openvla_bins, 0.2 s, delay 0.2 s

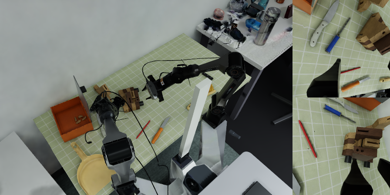R 1 -19 1260, -65 39 65, -43 -90 11, 42. L -150 75 1181, 10 18 98, 50 -86 11, 90. Camera 1147, 0 -61 -79

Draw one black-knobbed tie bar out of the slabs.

128 111 130 132 122 146 107 139 119 135 132 133 116 228
